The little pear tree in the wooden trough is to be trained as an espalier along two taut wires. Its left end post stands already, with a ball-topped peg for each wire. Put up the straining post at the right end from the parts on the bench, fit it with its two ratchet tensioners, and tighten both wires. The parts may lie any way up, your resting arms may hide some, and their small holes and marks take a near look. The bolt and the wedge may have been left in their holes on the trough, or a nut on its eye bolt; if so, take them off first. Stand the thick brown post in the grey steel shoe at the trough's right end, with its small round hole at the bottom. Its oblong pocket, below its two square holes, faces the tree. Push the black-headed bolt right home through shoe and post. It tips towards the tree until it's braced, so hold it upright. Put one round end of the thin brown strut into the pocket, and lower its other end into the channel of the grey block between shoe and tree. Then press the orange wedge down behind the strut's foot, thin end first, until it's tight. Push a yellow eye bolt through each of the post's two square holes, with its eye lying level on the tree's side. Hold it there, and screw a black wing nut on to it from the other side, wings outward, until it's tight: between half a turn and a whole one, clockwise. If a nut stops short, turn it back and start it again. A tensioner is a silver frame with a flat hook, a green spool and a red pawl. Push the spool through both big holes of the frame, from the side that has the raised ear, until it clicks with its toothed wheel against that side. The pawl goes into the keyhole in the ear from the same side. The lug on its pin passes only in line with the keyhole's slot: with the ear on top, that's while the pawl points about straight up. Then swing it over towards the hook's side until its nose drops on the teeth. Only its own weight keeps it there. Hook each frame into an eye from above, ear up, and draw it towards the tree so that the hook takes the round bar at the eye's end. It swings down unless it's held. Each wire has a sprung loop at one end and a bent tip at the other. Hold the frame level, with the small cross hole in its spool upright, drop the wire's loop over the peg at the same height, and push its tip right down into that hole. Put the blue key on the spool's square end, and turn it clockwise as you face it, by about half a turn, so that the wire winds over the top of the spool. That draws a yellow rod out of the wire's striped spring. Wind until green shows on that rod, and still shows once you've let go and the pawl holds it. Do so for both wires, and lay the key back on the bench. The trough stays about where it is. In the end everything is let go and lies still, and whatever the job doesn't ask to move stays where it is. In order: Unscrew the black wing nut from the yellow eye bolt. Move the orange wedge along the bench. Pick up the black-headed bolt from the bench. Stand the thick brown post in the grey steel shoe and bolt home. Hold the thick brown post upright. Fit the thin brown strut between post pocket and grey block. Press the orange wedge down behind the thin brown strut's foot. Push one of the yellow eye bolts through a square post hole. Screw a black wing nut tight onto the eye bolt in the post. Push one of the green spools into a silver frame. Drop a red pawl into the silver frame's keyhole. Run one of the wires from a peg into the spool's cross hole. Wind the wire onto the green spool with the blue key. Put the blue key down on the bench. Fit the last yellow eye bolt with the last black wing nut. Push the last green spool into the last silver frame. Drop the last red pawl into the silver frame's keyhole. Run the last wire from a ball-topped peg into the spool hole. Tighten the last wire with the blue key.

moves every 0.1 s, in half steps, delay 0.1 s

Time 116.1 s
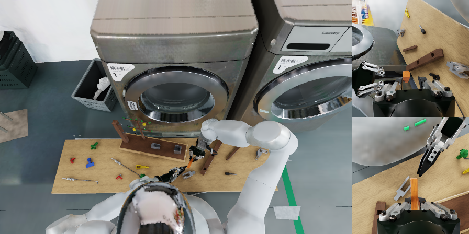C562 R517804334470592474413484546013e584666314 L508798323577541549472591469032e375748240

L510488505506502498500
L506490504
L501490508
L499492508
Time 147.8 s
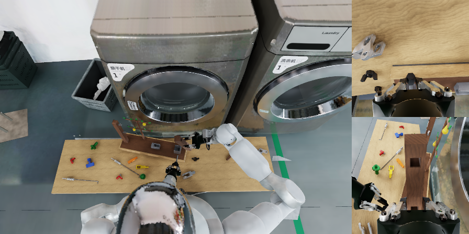C562 R502783357428568514506487599030e608734273 L493831340515571569402502520017e400763253

R474482522493514522490
R479486519493512518490
R485488511497506512490
R489492509497506510490
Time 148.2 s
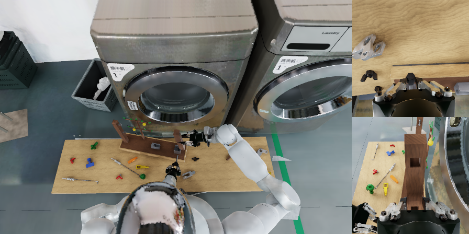C562 R498781360421560516515493599030e606738272 L493831340515571569402502520017e400763253

R487490511497506510490
R487492511497506510490
R487492511497506512490
R491494507497504508490
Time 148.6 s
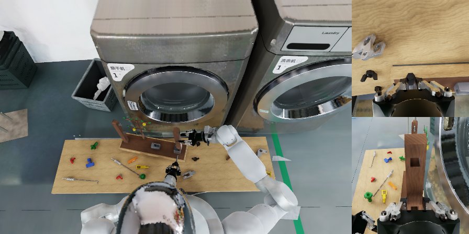C562 R495780361418555518519497598030e604740271 L493831340515571569402502520017e400763253

R493494508500504506490
R491492509499506508490
R494496504500504506490
R496496502e504496502
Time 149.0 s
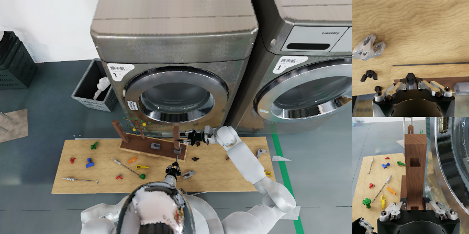C562 R494780362416551520523499597030e604741270 L493831340515571569402502520017e400763253

R498494502e504492504
hold
hold
R500496502
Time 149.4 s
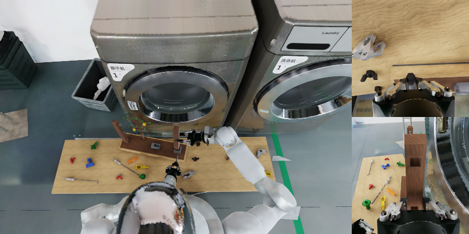C562 R494780362416551520523499597030e604741270 L493831340515571569402502520017e400763253

R500496502
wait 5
R502504500
R504510500498498500490
R504514500
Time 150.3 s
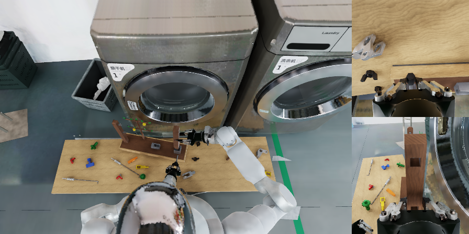C562 R494780363416551520522499597030e604741271 L493831340515571569402502520017e400763253

R502516500
R500514498498498498490
R500512498
R498506498
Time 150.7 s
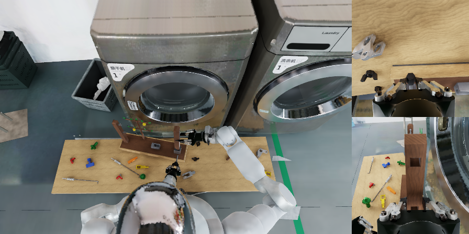C562 R495781363416551519522499598030e604741271 L493831340515571569402502520017e400763253

R498506498
R498504498
R498504498
R498504498
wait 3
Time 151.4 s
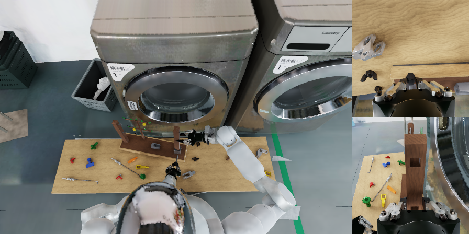C562 R494782363416552518521500598030e603741271 L493831340515571569402502520017e400763253

R500504498
R500508498
R500510498
R500510500
R500514500
R502516498496500496490
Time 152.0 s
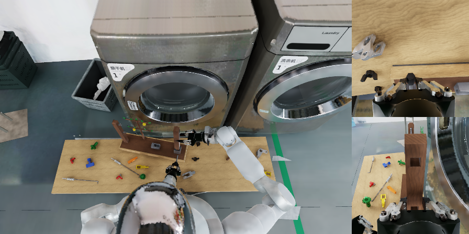C562 R494783363416551518521499598030e603741271 L493831340515571569402502520017e400763253

R504520496494500494490
R504522496496500494490
R506526496498502498490
R500500500500500500490
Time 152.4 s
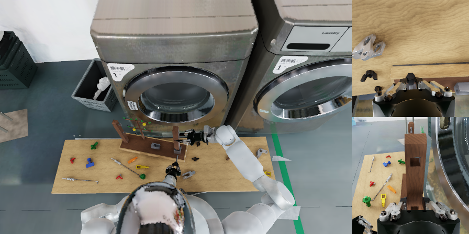C562 R493783363416552518521500598030e603741272 L493831340515571569402502520017e400763253

R500500500
hold
hold
hold
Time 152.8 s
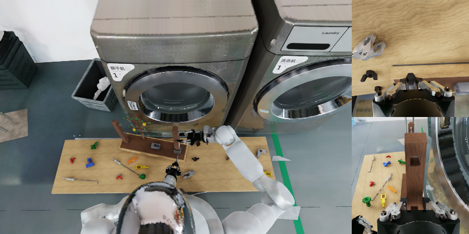C562 R493783363416552518521500598030e602741273 L493831340515571569402502520017e400763253

R500506500
R500508500
R500512498
R502514498496500494490
R502518498493502491490
R504520496494502494490
R506522494498500498490
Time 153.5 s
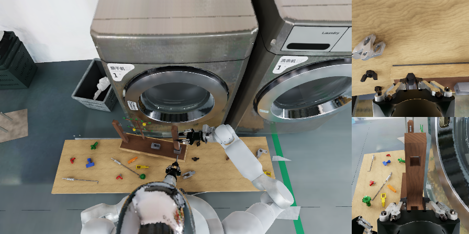C562 R493783364418554517521501598030e602741274 L493831340515571569402502520017e400763253

R506526494
R500500500500500500490
hold
hold
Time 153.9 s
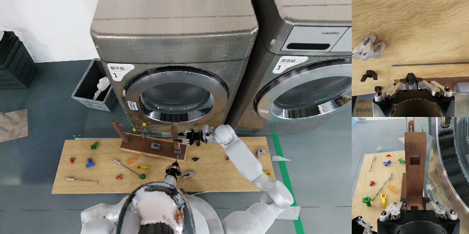C562 R492783363417553517520500598030e602741274 L493831340515571569402502520017e400763253

hold
hold
R500496500
R500490500
R500488500
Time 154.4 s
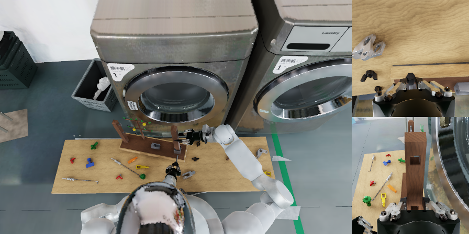C562 R493783363418554517521501598030e602741274 L493831340515571569402502520017e400763253

R500486500
R500488502
R500492502
R500492502
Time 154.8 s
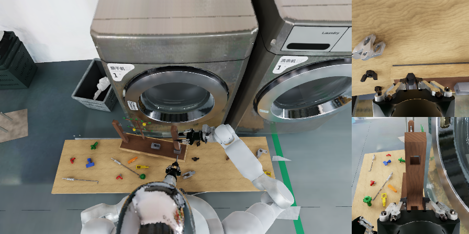C562 R493782363418554517521501598030e602741274 L493831340515571569402502520017e400763253

R500494502
R500494502
R500494502
R500496500
hold
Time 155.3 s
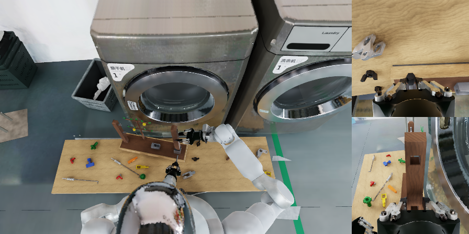C562 R493781363418554517521501598030e602741274 L493831340515571569402502520017e400763253

hold
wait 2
R504500496502500506490
R509498493503500510490
R510504495
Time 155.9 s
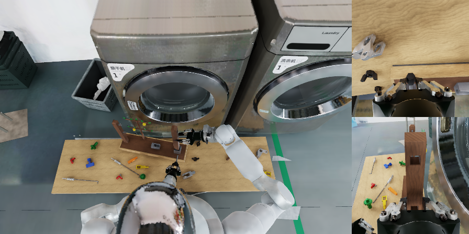C562 R493781362415550517520500598030e603741272 L493831340515571569402502520017e400763253

R508502499502502502490
R506500498504500504490
R504500498
hold
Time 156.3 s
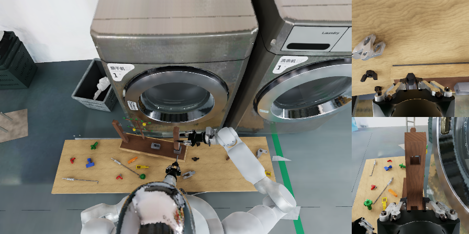C562 R494781362414548518520499598030e604742270 L493831340515571569402502520017e400763253

hold
hold
R502504500498502500490
R502508500
R500510502
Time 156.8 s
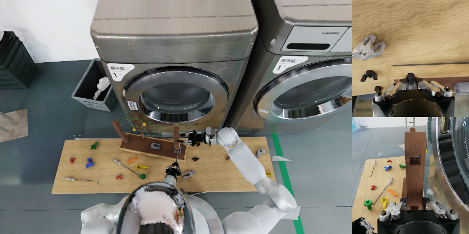C562 R494781362414548518521500598030e604742270 L493831340515571569402502520017e400763253

R500510502
R498510500
R498510500
R498512500
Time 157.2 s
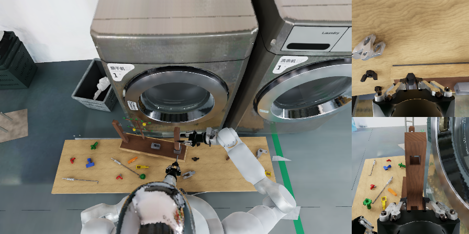C562 R495783362414548519521500598030e604742269 L493831340515571569402502520017e400763253

R498512500
R496512498
R498510498
R498510500
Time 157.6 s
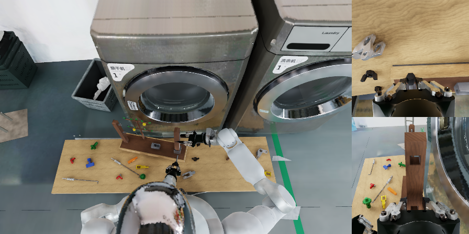C562 R495784362414548519521500598030e603742269 L493831340515571569402502520017e400763253

R498512500
R496514500
R498516500
R498514498
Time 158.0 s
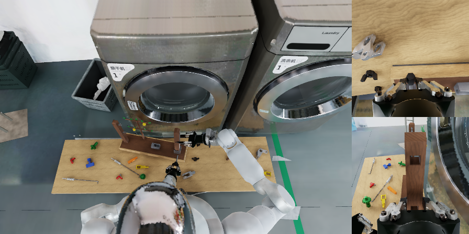C562 R494786362414548519521500598030e603743269 L493831340515571569402502520017e400763253

R498510498
R498506500
R496504500
R496504500
